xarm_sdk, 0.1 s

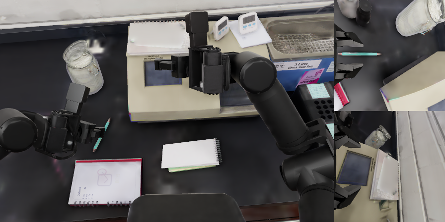R 572 22 246, 68 45 -58, 37 -89 -26, 85. L 445 260 76, 50 -19 -84, -31 -95 4, 41. Camera 5 7 859, 54 3 -84, 2 -100 -3
right.set_servo_cartesian([572.4, 21.9, 246.1, -155.8, -50.6, 3.3])
right.set_gripper_position(677)
left.set_servo_cartesian([445.1, 259.6, 75.8, 177.6, -32.6, -16.5])
left.set_gripper_position(329)

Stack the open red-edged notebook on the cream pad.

right.set_servo_cartesian([537.8, 32.0, 239.1, -154.5, -51.4, 3.4])
right.set_gripper_position(669)
left.set_servo_cartesian([430.1, 263.1, 81.4, 175.4, -35.6, -15.8])
left.set_gripper_position(397)
